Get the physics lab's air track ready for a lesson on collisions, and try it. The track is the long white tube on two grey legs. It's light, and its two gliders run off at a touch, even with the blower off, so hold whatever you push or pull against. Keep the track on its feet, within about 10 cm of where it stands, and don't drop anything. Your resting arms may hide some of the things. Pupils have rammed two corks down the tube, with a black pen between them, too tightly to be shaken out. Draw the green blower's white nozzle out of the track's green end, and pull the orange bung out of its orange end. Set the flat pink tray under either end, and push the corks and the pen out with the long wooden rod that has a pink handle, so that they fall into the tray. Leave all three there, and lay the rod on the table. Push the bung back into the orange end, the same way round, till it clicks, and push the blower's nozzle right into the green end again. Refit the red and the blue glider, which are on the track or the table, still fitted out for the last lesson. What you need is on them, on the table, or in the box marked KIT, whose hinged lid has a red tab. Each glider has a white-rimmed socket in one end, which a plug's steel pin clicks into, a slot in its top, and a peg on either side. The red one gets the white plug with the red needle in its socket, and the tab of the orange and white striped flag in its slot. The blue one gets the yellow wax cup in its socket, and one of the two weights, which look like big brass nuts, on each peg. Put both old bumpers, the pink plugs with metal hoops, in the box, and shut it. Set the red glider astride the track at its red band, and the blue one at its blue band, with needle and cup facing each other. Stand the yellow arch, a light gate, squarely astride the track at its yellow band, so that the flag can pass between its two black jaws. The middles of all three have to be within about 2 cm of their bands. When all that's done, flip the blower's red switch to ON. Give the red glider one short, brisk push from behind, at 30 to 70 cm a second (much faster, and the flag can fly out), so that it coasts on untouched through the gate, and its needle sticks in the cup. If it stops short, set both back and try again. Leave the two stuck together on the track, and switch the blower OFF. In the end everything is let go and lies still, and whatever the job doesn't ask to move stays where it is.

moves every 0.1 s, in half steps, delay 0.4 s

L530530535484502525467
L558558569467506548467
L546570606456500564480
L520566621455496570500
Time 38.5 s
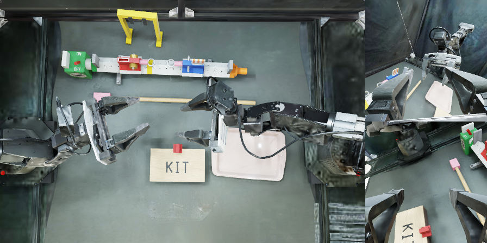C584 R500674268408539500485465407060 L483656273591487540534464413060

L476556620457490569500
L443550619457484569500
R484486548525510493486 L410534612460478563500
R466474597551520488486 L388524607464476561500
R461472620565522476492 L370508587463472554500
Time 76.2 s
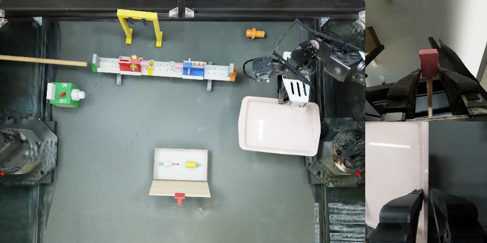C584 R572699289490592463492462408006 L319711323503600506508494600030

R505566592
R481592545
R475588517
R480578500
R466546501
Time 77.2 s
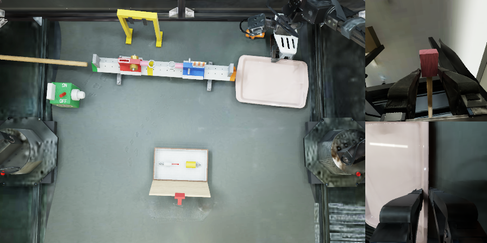C584 R573722322490592462492461408006 L319711323503600506508494600030

R471498512
R482496509
R486494508
R488494507
R488496504
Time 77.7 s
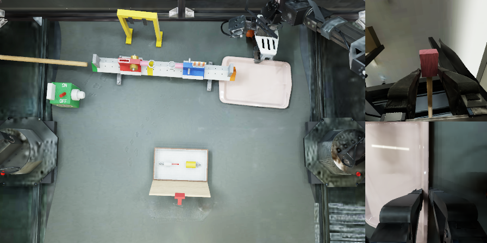C584 R561723322491592462492461408006 L319711323503600506508494600030

R488494507
R489496506502498503514
R488496507502500503506
R489496506
R489496509
R492496506
R492498506
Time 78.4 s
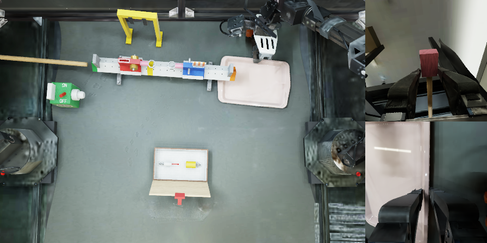C584 R560723322490592462492461408010 L319711323503600506508494600030

R492498509
R492492506504500502515
R490488507504500502515
R493492508504500502509
R495494509
R496494511
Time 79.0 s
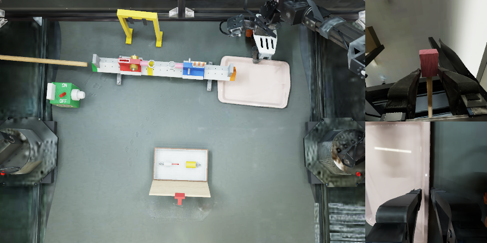C584 R560723322490592462492461408014 L319711323503600506508494600030

R496494511
R496494511
R496494511
R496494511
R496494511
R496494511
R496494511
R499458521504500502535
R500420533504500502535
R485380524511502501522
R470352510520502503505
R447344493528502506500
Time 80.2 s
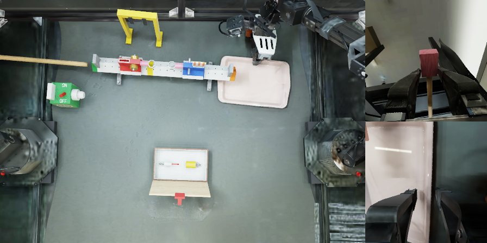C584 R560722322490592462493461408030 L319711323503600506508494600030

R429348476532498508500
R407370458538498514500
R394388448543500517500
R396448444541500524500
R406502441538500526500
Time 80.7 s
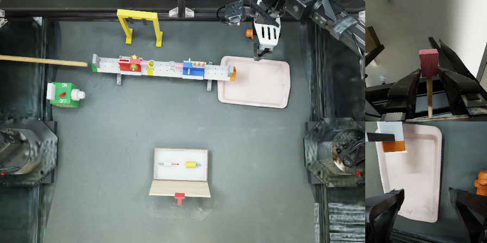C584 R554701322491595469491468406059 L319711323503600506508494600030

R437544460526502520500
R460560475517502515500
R481564492507502510500
R494568502505502506500
R498570501
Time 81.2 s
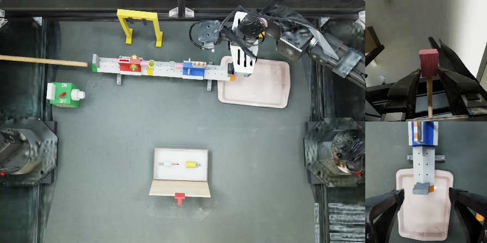C584 R534692310481598495494493400059 L319711323503600506508494600030

R497566502
R497536502
R497510502
R496494501
R496492501
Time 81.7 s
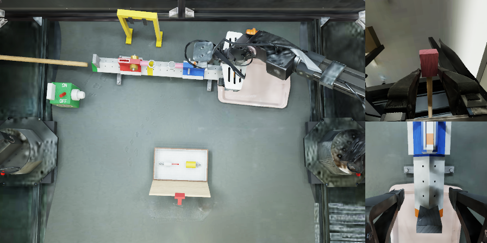C584 R531709308477597500493498400059 L319711323503600506508494600030

R497490502501500502460
R494490502501500502460
R496490501500502503460
R496490501500500503460
R497492502501500502460
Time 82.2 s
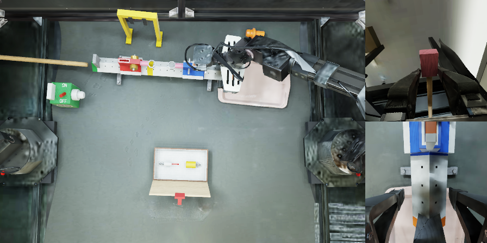C584 R531713308476597500493498400052 L319711323503600506508494600030

R495492504501500502460
R497492502
R497492502
R497492502
R495492504
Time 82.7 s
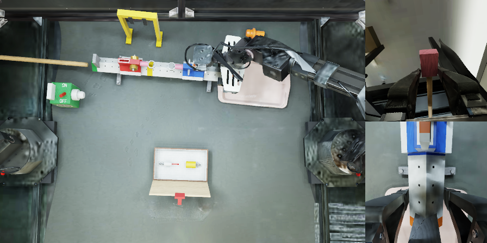C584 R531713308476597500493498400042 L319711323503600506508494600030

R497494502
R498494504
R498496501
R497496502
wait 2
L504500502
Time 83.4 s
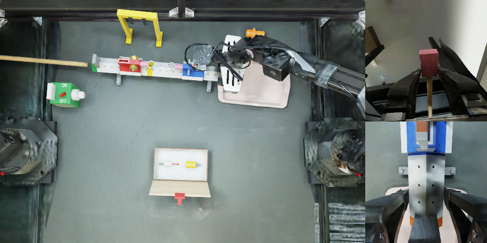C584 R531713308476597500493498400042 L319711323503600506508494600030

L510502500
L516500501
L518500501
L517496499
L518496501
L521496501
L520498500
L521498501
